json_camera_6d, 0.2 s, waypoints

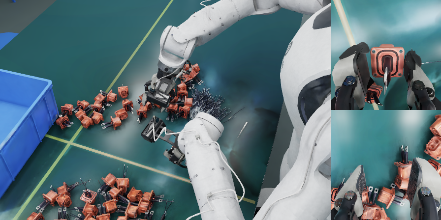R -40 -11 1265, -33 81 48, -92 -40 5, 54. L 35 123 1144, -22 23 95, 54 -78 31, 40. Camera 1001, 0 -70 -72
{"right": {"position": [-0.040, -0.011, 1.265], "rotation": [-0.233, 0.424, -0.875, -0.915, -0.400, 0.050], "gripper": 0.054}, "left": {"position": [0.035, 0.123, 1.144], "rotation": [-0.814, -0.579, -0.043, 0.539, -0.781, 0.314], "gripper": 0.040}}

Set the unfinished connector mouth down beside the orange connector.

{"right": {"position": [-0.057, -0.019, 1.289], "rotation": [-0.251, 0.510, -0.823, -0.921, -0.388, 0.040], "gripper": 0.055}, "left": {"position": [0.040, 0.144, 1.142], "rotation": [-0.789, -0.614, 0.019, 0.573, -0.725, 0.383], "gripper": 0.024}}
